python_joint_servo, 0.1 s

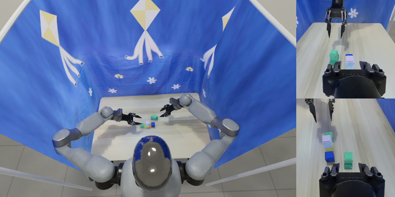R joints 5 43 -59 82 36 -22 -53, 519 -116 114, 6 58 -82, 99 -11 0, 52. L joints 4 -32 61 -90 -50 1 45, 450 52 132, 4 -84 -54, -100 -4 0, 52. Camera -115 21 1384, 53 -2 -85, -3 -100 1
right.servo_j([0.083, 0.750, -1.031, 1.427, 0.630, -0.380, -0.920])
right.gripper.move(0.052)
left.servo_j([0.069, -0.559, 1.069, -1.568, -0.872, 0.009, 0.783])
left.gripper.move(0.052)

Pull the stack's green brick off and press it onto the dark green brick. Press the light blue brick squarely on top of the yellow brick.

finish()
